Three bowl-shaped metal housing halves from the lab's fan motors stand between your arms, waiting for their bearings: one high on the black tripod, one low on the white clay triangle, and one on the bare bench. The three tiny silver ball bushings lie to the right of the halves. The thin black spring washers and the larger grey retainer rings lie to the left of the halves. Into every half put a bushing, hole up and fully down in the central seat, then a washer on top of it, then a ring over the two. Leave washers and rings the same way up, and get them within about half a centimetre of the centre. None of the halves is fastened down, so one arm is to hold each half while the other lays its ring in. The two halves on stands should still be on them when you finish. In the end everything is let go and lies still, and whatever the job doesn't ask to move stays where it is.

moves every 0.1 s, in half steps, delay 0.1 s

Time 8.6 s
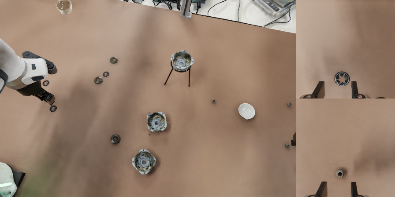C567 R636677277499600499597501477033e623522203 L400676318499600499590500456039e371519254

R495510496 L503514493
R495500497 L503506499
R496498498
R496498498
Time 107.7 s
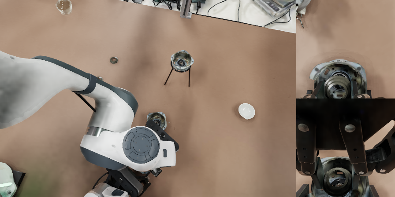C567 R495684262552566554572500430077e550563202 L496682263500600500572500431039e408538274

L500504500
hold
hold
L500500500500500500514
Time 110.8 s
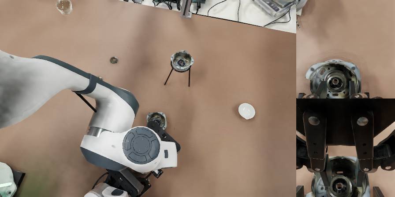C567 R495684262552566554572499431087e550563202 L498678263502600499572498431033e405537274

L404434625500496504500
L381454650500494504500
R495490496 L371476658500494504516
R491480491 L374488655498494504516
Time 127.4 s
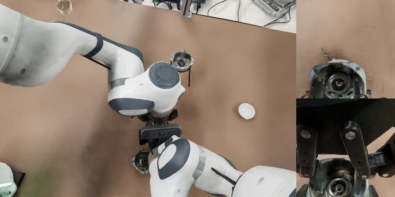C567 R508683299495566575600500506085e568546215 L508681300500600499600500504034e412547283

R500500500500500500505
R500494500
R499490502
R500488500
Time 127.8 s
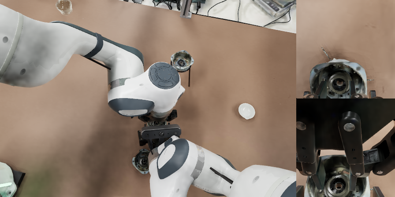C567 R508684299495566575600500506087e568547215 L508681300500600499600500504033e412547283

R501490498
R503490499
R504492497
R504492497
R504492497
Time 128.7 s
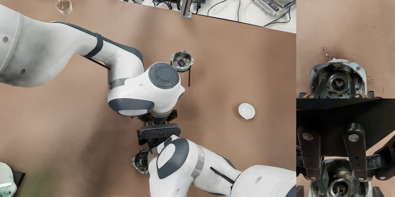C567 R508683299495566575600500506087e568546215 L508681300500600499600500504033e412547283

R505500498
hold
hold
hold
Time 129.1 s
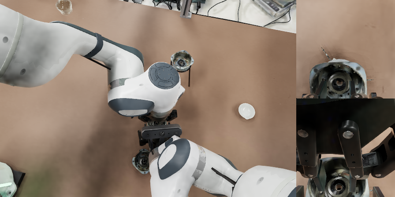C567 R509683299495566575600500506087e569546215 L508681300500600499600500504033e412546282

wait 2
L497486501
L496472500
L493448506
L488428507500502500500
R499490493 L460424543499510502500
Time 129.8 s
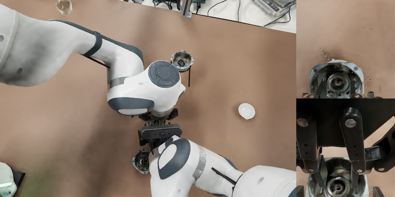C567 R509683299495566575600500506087e569546215 L509677301501600501600499505033e410544282

R500480487 L432430574498518504500
R502462477 L403454612496528505500
R506446468501498498500 L387478632494536504500
R523418489501492498500 L382498639489542504516
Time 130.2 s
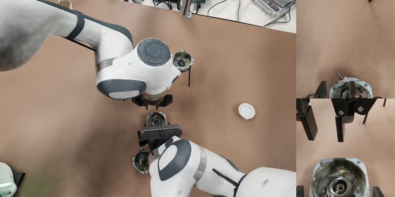C567 R508679297494566575600502507087e572542213 L496669321500600504600500491034e401540284

R540398510502488496500 L387510637490546502516
R558382550502478496500 L395514634488548501514
R574378581499472497500 L405516632489550499500
R587382607497468496500 L412520631490548498500
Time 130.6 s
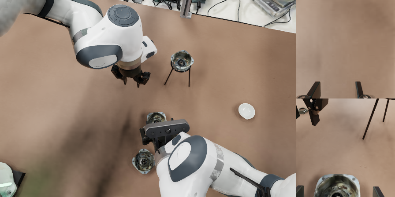C567 R514662304485565575598502518087e582535212 L477670344498600503595503468049e392539291

R589390621498466495500 L417528635491548496500
R580402626500466496500 L430536631491542496500
R567412631500464496500 L441542629493538497500
R551434628501468498500 L460546614493530497500
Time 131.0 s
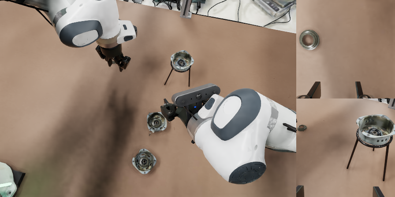C567 R530646322474566571593499536087e595531216 L462673363498600502586502450049e386542297

R539454624499474502500 L471548599495524497500
R522482608498482504500 L486542573495518497500
R510508597496486505500 L494536555495514497500
R497528576496492505500e534552587 L505526536496510498500
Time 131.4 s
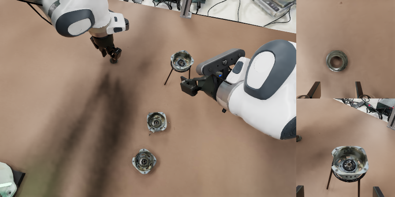C567 R539639335468565569589497545087e602532222 L456677373499600501583502444049e384546302

R488536558495494506500e530548576 L511518523496508498500
R482532538496496505500 L513512515496506498500
R477522525496498503500 L514510513496506498500
R474512517 L514510513496506498500
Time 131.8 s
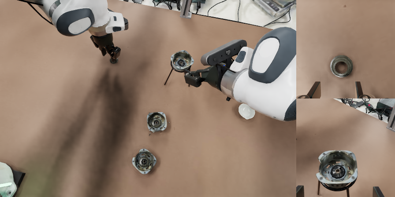C567 R541643341466566567589499546087e606536229 L456678374499600501582501443049e384548304

R471504511 L514510513496506498500
R473504510 L513510510
R475506510e499514517 L509510504
R481508511 L506506501
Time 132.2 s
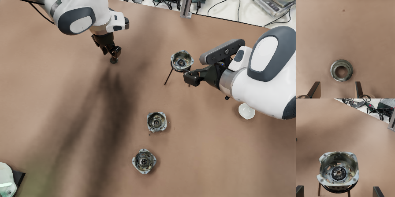C567 R538642341465565567589499546087e606537230 L457679376500600501581500441049e384549305

R489512508 L504502497
R499512506 L499498497
R501506503 L497494496
L497494496
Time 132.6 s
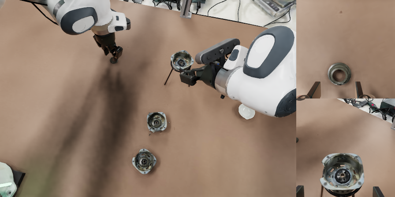C567 R537644342465566567588500547087e605538232 L458680376500600500581500441049e384551306

R504494500 L497494496
R504494500 L495496497
R505494498 L495496497
R502496496 L495496497
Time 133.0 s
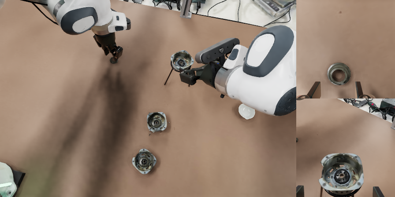C567 R537644343465566567588500547087e606539232 L458680376500600500581500441049e384551306

R500496496 L495496497
R498496495 L495496497
R500496496 L495496496
R502496496 L497496496
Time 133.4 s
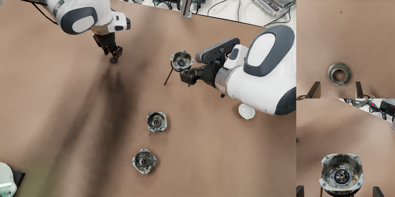C567 R537644342465566566588500547087e606538232 L458680376500600500581500441049e384551306

R504498497 L497496496
R504498497 L497496496
R504498497 L498496495
R504498497 L498498495
R502500496 L498500495
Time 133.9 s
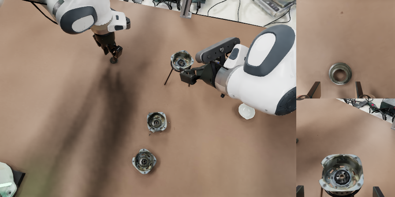C567 R537643343465566567588500547087e606538232 L458679376500600500581500441049e384550306

R502500496 L500500496
L499500497
hold
hold
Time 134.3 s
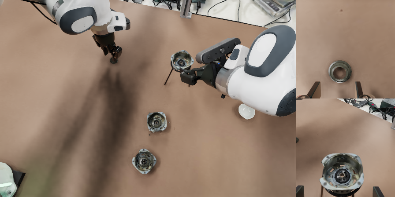C567 R537643342465566566588500547087e606538232 L458679375500600500581500441049e384550306

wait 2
L505508504
L510516507
R498510510 L512528508
R494520517 L513540510
R491530524e509528533 L515552511
R486540531500498500500e509536542 L516560512
R486542531 L517556515
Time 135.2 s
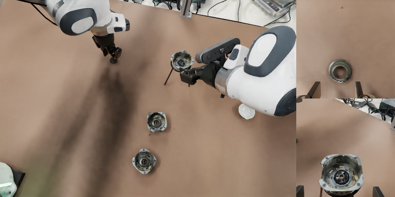C567 R537645343466566567588499547087e606539233 L457683375499600498581500441049e384551307

R486540529 L518550517
R483526527 L519538520
R480516524 L520530523
R480510519 L520524523
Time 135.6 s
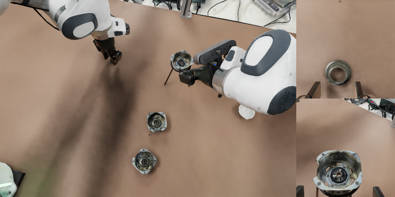C567 R537648345466566567588499547087e607541235 L457686374500600498581499441049e385553308

R483508517 L520522523
R484510515 L519522525
R484510515 L519524525
R485512513 L517522521
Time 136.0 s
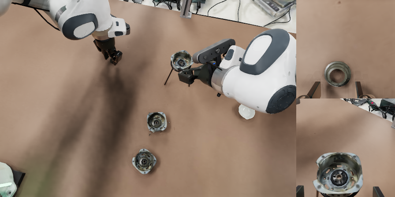C567 R536648346465566567588499547087e607542236 L458686375500600498581499441049e385554308

R489512510 L512520517
R495508506 L506512510
R497504501 L502504505
R501498498 L498498504
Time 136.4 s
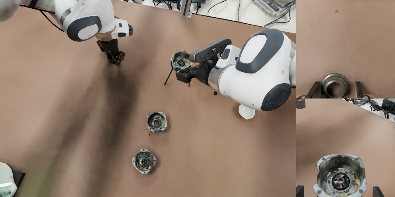C567 R534650348464566567588500547087e606544238 L460689377500600500581500441049e387557310

R502496496 L496496500
R498502504 L495496497
R496508509 L495498496
R496510509 L495498496
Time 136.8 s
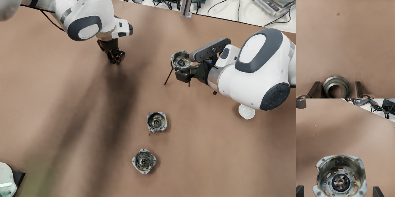C567 R534650348464565567588500547087e606545239 L460689378500600500581500441049e387557310

R492516512 L495498496
R492520512 L495498496
R490520513e498520519 L495498496
R490520511 L495500496
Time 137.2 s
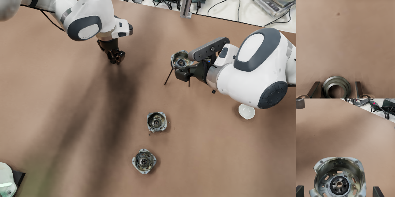C567 R534651350464565567588500547087e606546240 L460689378500600500581500441049e387557310

R490518511 L495500496
R493518514 L495500496
R495512511 L497500496
R496510509 L497498496
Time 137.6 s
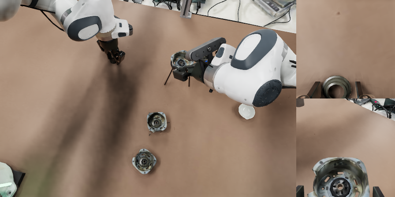C567 R532653351464566567588500548087e606548242 L459689377500600500581500441049e387557310

R496506503 L497498496
R497504501 L497498496
R498504499 L497498496
R498504499 L497498496
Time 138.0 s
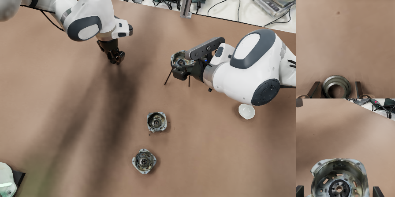C567 R532654352464565567588500548087e606549243 L459689377500600500581500441049e387557310

R498504499
R498504499
hold
hold
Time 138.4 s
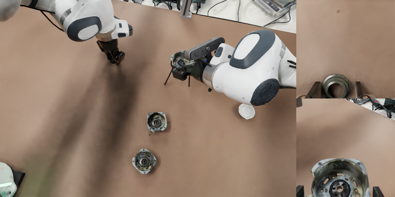C567 R532654352464566566588500548087e606549243 L459689377500600500581500441049e387557310

hold
hold
L503498504
L503498504
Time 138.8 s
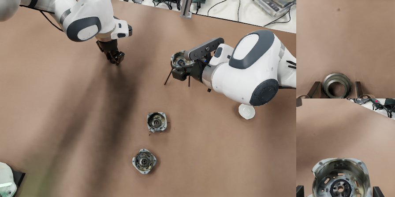C567 R532654352464566566588500548087e605549243 L459689377500600500581500441049e387556310

L504498502
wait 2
L500494500
L498492499
L499492502
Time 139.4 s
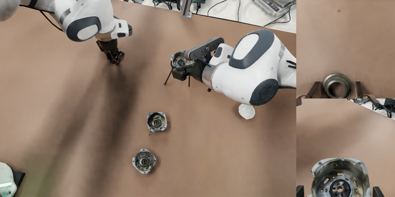C567 R532654352464566566588500548087e605549243 L459689377500600500581500441049e387556310

L499494502
hold
hold
L501502498
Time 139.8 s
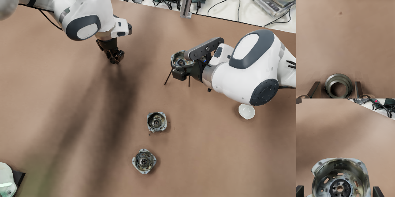C567 R532654352464566566588500548087e605549243 L459688377500600500581500441049e386556309

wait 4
L501504498
L499504497
L499504497
L501504498
L501504498
L503506499
L502506501
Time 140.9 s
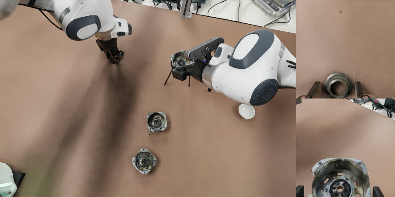C567 R532654352464566566588500548087e605549243 L459688377500600500581500441049e386556309

L502506501
L502506501
L502506501
L502506501
L504504502
L503502504
L505500504
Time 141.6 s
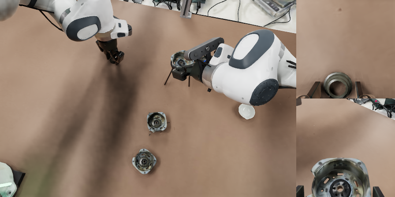C567 R532654352464566566588500548087e605549243 L458689377499600499581500441049e386556310

L505500504
L505500504
L505500504
L505500504
L503500504
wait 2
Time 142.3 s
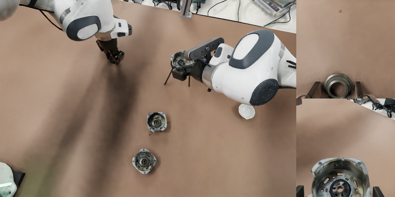C567 R532654352464566566588500547087e605549243 L459689377500600500581500441049e386556310

hold
hold
hold
hold
hold
L500502500
hold
hold
hold
hold
L500502500
hold
hold
hold
L500504500
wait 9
R501500498500500500476 L500498500500498500460
R501500498500500500476 L500492500500498500460
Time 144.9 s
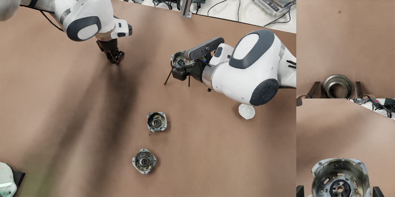C567 R532654352464566566588500547087e605549243 L459689377500600500581500441048e387557310

R501500498500500500477 L500492500500500500460
R501500498500500500487 L500494496499500502462
R501502498500500500487 L500474496499500502462
R501504498500500500487 L500452496499500502462
